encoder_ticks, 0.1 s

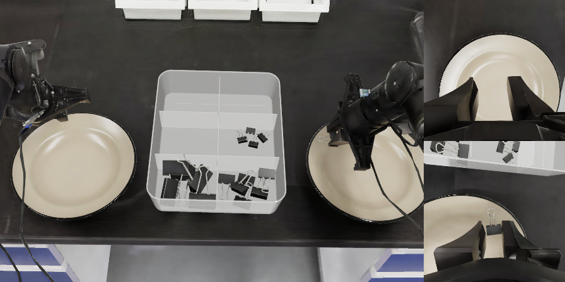R joints 5 128 -111 18 65 86, 500 -199 100, 24 26 -94, 97 3 25, 18. L joints -1 118 -108 -1 66 -11, 490 303 149, 32 -1 -95, 18 -98 7, 28. Camera 3 18 853, 53 1 -84, 2 -100 1
2103,3502,787,2252,2784,3023,18,2041,3393,824,2041,2796,1925,28

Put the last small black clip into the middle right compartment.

2103,3502,787,2252,2784,3023,14,2043,3403,833,2048,2801,1927,28
